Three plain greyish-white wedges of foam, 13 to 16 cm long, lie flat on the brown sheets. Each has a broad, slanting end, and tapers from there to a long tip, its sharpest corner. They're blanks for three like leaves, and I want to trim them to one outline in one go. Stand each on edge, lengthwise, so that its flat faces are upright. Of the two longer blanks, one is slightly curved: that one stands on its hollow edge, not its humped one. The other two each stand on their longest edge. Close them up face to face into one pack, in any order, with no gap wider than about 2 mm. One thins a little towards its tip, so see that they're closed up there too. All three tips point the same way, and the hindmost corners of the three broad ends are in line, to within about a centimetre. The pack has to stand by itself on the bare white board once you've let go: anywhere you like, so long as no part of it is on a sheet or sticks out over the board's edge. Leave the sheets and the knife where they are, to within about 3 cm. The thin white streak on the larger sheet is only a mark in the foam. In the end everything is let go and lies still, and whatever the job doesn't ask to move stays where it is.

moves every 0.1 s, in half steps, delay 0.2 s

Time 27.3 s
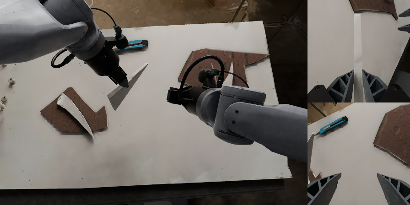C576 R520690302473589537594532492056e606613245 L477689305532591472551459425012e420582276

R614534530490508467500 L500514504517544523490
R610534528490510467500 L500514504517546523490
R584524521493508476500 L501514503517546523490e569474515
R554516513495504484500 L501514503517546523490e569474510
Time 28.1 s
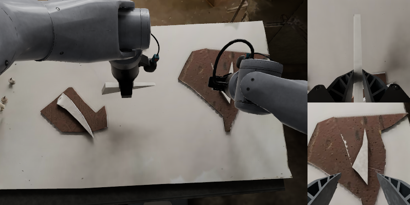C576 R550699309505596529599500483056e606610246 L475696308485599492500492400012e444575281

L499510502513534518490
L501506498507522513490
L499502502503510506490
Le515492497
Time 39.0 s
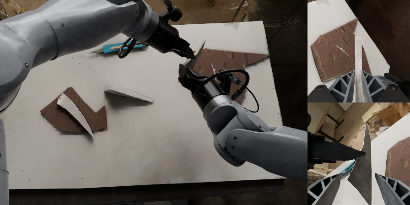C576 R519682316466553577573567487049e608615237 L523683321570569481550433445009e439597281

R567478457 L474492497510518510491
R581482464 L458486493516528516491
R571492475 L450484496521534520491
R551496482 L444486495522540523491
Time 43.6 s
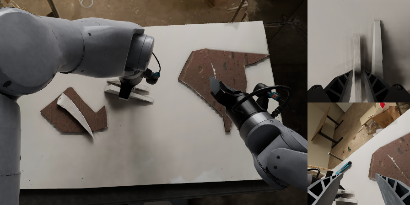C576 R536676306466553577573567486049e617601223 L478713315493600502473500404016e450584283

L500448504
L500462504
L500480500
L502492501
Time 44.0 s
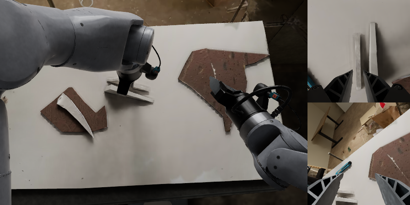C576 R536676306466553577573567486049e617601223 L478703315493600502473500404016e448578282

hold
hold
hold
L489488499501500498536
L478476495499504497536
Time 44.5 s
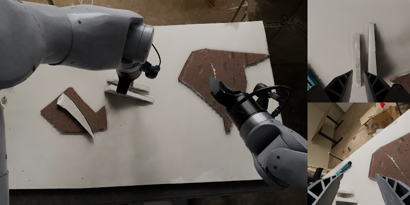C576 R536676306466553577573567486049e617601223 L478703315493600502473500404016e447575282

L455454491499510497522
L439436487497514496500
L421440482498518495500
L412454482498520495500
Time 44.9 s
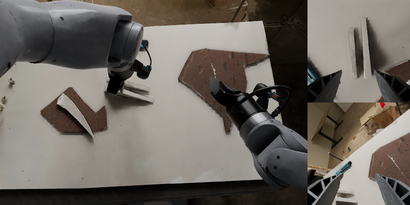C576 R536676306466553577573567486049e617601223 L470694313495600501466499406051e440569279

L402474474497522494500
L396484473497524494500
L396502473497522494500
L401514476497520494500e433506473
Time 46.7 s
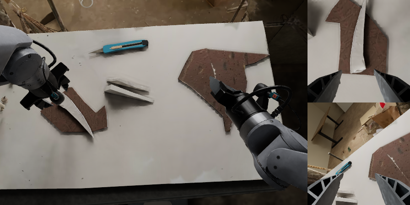C576 R536676306466553577573567486049e617601223 L429703303505600496434500424051e416569271

L506548494
L505530498
L503516499
L502506501
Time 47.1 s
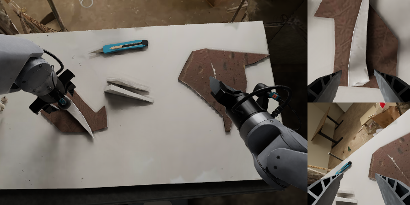C576 R536676306466553577573567486049e617601223 L430713301505600495434500425051e417576274

hold
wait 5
L500500500500500500494
L500500500500500500494
L500500500500500500488
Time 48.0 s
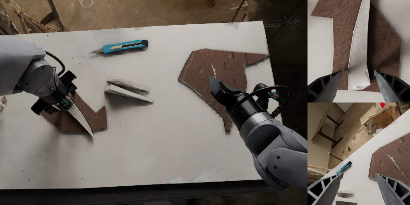C576 R536676306466553577573567486049e617601223 L430714302505600495434500425049e418578275

L500500500500500500488
L500500500500500500488
L500500500500500500488
L500500500500500500488
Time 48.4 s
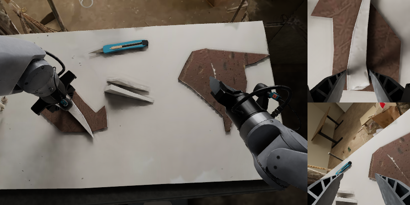C576 R536676306466553577573567486049e617601223 L430714302505600495434500425035e418578275

L500500500500500500488
L500500500500500500494
L500500500500500500494
L500500500500500500494
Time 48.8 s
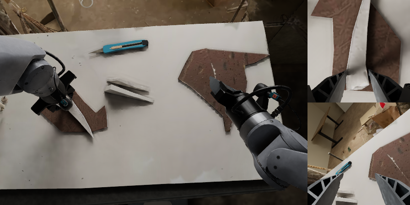C576 R536676306466553577573567486049e617601224 L430714302505600495434500425034e418578275

L500500500500500500504
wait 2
R471498507499478493494 L500486500
R443498512498456487494 L500470500
R437490525500450487488 L510450507507498495500
R437488527500450487488 L521438511515498490500
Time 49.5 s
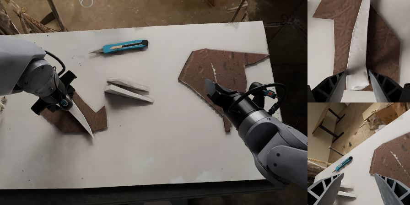C576 R530677305456557569578563497044e616602226 L431711302505600495434500425034e417575273

R435488528500450487490 L541444520528494479500
R433488527500448487495 L560454528539490471500
R431488526500448487500 L565462522540490469500
R432486529500450487500 L570462522540490469500
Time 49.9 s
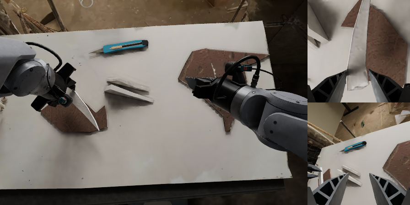C576 R517677308440564547579555527030e613604235 L439701307518597516439524425034e410568268

R430486528500448487500 L571464525540490467500
R427486529500448487500 L572464523539492466500e454538471
R427488526499448486500 L569470519538490468500e462550477
R426490523499448486500 L570468522539490466500
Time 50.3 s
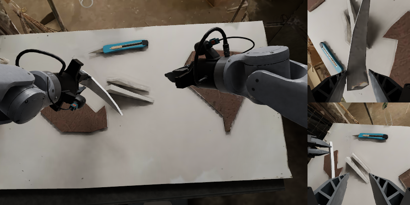C576 R504676312434572521569548555030e604606250 L454693313538580546452559435034e402572262

R426490523499448486500 L570472518538492468500
R427492522499448486500 L566474517538490468500
R454492518499470493500 L552484510527494476500
R481492510501492498500e472466526 L534494505517496486500
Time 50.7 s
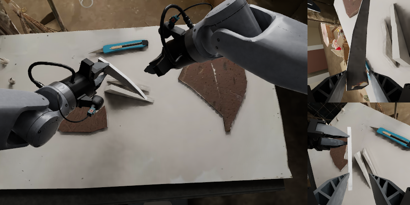C576 R490676315438579494547543577030e590605266 L468684320550551571474586456034e398583260

Re495474509 L516496504508498493500
R504498505 L505502498
hold
hold
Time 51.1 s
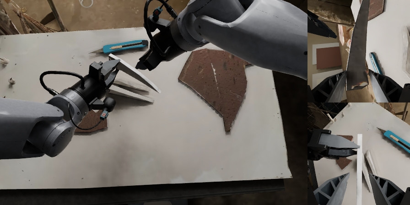C576 R488675316439579492545543578030e583601272 L473683321551542575480591462034e399589262

hold
R494506499
R489514499
R481526497500502500500
R478536495
R475534491e478502511
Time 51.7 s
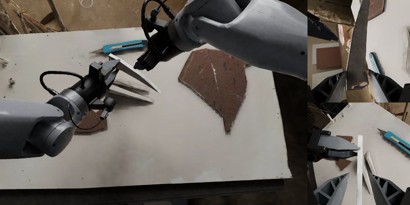C576 R486677317440579493546542579030e581602273 L473683321551542575481591462034e399590262

R478532495e477498513
R487520500
R491512500
R496508498
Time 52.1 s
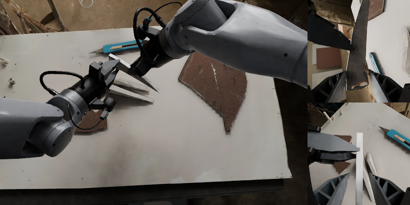C576 R482683316439579493546542578030e578603274 L473683321551542575481591462034e399590262

R498506499
hold
hold
hold
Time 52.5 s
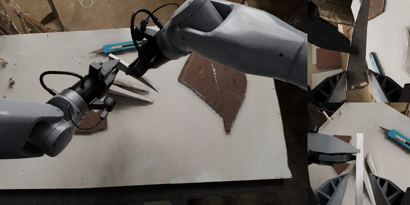C576 R481684315439579493545542578030e577603275 L473683321551542575481591462034e399590262

R502502501502500501492
R502502501502500501492
R503502499500500500484
R503502499498500499485
R503500499500500500488
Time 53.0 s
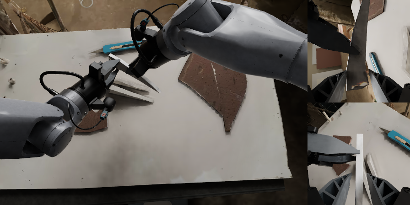C576 R481684316439579493545542579017e577604275 L473683321551542575481591462034e399590262

R501500498500500500492
R501500498500500500495
R501500498500500500495
hold
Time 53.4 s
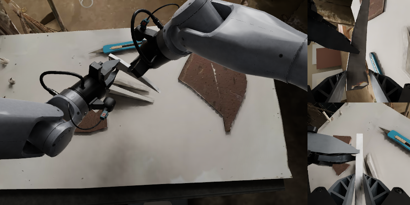C576 R481684316439579493545542579009e577604275 L473683321551542575481591462034e399590262

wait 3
L500500500500500500517
L500500500500500500517
L491494491500500500510
L485490481
R499504502504498497491 L467482468
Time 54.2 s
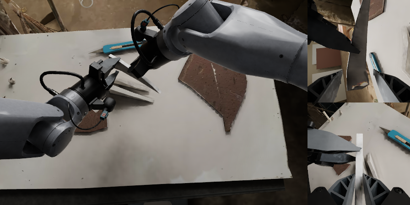C576 R481684315439579493545542579009e577604275 L472683320551542575481591462050e398589260

R497510505507496495491 L449474459
R490526510521484491491e474488513 L428476461
R485540519534476487491e464488517 L417480469
R482546520539472483491 L431488481
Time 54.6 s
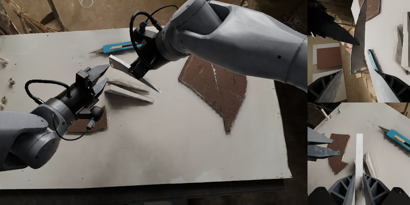C576 R481687317442581496543534584009e575603276 L463679312552542574481591462050e392584253

R478546520542470482491 L451492489
R481536515533478486491 L480494496
R485524508521484491491 L493498501
R493512505509492496491
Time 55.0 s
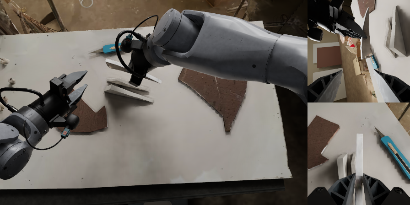C576 R478696321452587510528505596009e568603278 L452677309551542575481591462050e387581244

R496502503
hold
hold
hold
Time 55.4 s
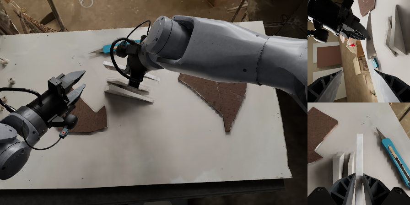C576 R477698321453588512525500597009e566603279 L452677309551542575481591462050e386580244

R499506502
R501512503
R504528502
R505540503
R504552500
R501556498
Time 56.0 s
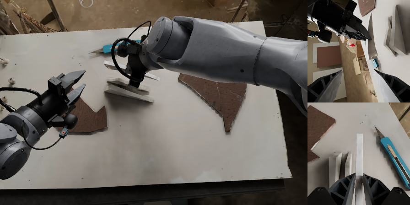C576 R478702323453587512525500597009e564605279 L452677309551542575481591462050e386580244

R498546495
R498534495
R500520496
R502514496
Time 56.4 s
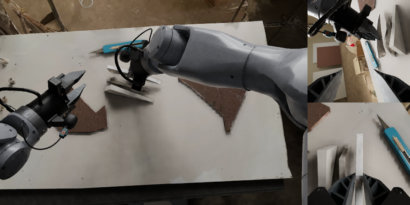C576 R478710323453587512525500597009e561609278 L452677309551542575481591462050e386580244

R499506497
R499504497
hold
hold
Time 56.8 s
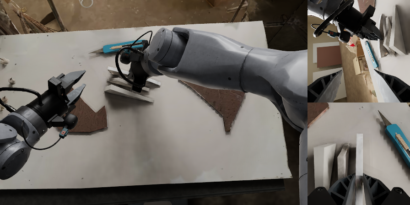C576 R478712322453587512525500597009e561611278 L452677309551542575481591462050e386580244

R501502498502500501514
R501502498502500501507
hold
hold
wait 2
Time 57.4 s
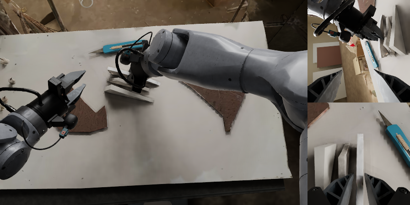C576 R478712322453587512525500597016e561611278 L452677309551542575481591462050e386580244

hold
R500490500
R500482500
R500458504
R499440506
R498446508
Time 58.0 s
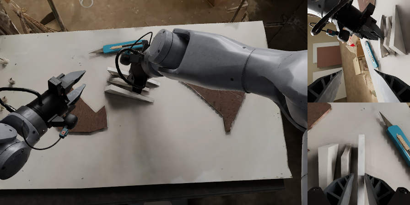C576 R478709321453587512525500597016e562609278 L452677309551542575481591462050e386580244

R501460507
R503480504
R500490504
hold
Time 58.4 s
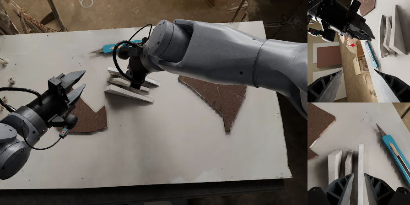C576 R478701322452587512525500597016e565605279 L452677309551542575481591462050e386580244

hold
hold
R498498499500502500540
R498498495500502500540
R498500487498500499540
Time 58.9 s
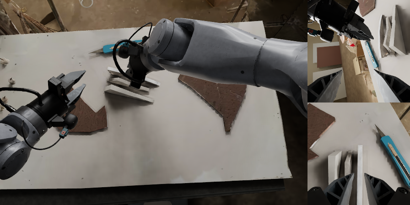C576 R478701322453587513525500597030e565604279 L452677309551542575481591462050e386580244

R495500484498500499528
R494500481500500500515
R495500479500500500505
R497506480
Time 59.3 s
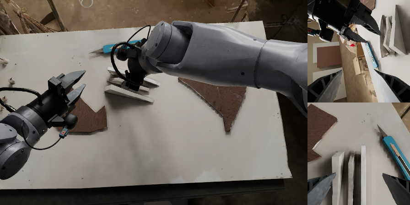C576 R477700320453587513525499597077e566605279 L452677309551542575481591462050e386580244

R494506481
R496524486
R499538490
R499552493
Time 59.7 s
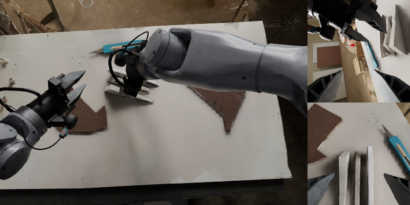C576 R476702317453587513526499597077e566606278 L452677309551542575481591462050e386580244

R498558495
R498550495
R501538494
R500522496
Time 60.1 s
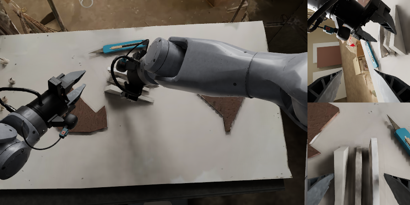C576 R476712316453587513526500597077e563611277 L452677309551542575481591462050e386580244

R499516497
R496508498
R499504497
hold
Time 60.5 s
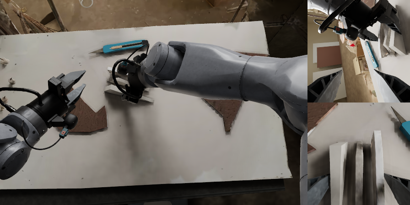C576 R476715316453587513526500597077e562613277 L452677309551542575481591462050e386580244

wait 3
R501502498498500499492
R501502498500500500492
R500502500500500500484
R498502499500500500484
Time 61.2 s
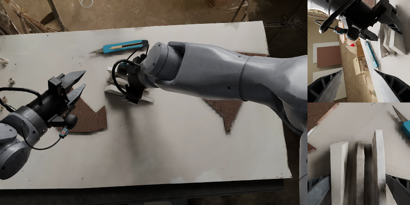C576 R476715316453587513526500597070e561613277 L452677309551542575481591462050e386580244

R500500500500502500484
R500500500500500500484
R499500497498500499484
R502500501500500500484
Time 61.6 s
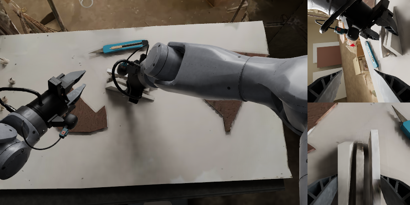C576 R476715316453587512526500597046e561613277 L452677309551542575481591462050e386580244

R499500502500500500484
R499500502500500500484
R501500503500500500484
R502500501500500500492
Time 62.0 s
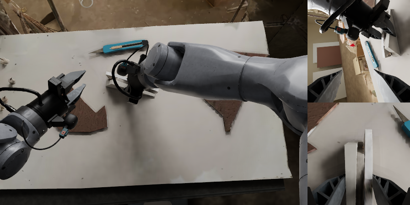C576 R476715315453587512526500597032e561613277 L452677309551542575481591462050e386580244

R502500501500502500492
R499500502500502500492
hold
hold
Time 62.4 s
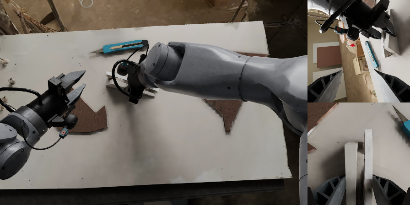C576 R476715316453587512526500597032e561613277 L452677309551542575481591462050e386580244

hold
R500500500500500500520
R500500500500500500520
R500500500500500500513
hold
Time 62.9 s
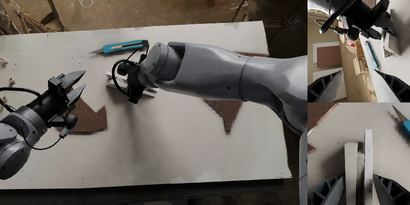C576 R476715316453587512526500597049e561613277 L452677309551542575481591462050e386580244

hold
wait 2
R500490500
R500480500
R501452503
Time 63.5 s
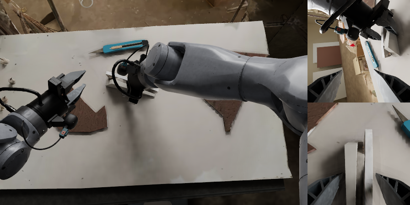C576 R476715315453588512526501597051e562612277 L452677309551542575481591462050e386580244

R502430505
R501418507
R502418508
R502436508
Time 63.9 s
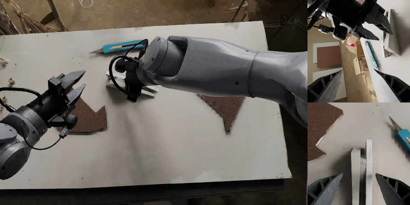C576 R475703315453588512526501597051e566607278 L452677309551542575481591462050e386580244

R502454508
R503478504
R501492503
hold
